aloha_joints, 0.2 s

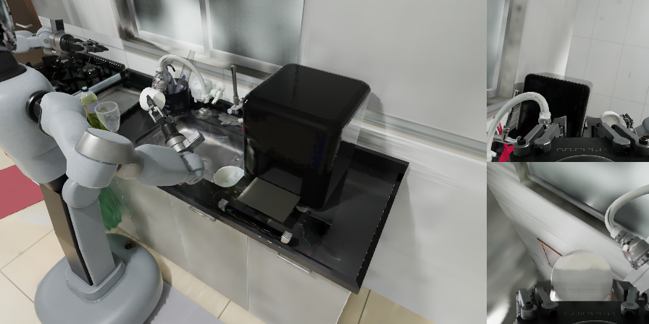R joints -9 -20 -69 112 119 -9 -84, 283 -295 423, 42 83 35, 61 2 -79, 72. L joints 118 6 -82 -125 -103 7 38, 357 30 512, 17 -99 0, -97 -16 20, 25. Camera -348 -1084 989, 62 41 -67, 54 -84 -1
[2.054, 0.106, -1.428, -2.178, -1.795, 0.122, 0.663, 0.25, -0.163, -0.343, -1.201, 1.948, 2.078, -0.153, -1.466, 0.71]

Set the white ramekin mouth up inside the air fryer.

[2.086, 0.213, -1.427, -2.191, -1.845, 0.041, 0.635, 0.24, -0.174, -0.360, -1.249, 2.049, 2.178, -0.153, -1.485, 0.31]
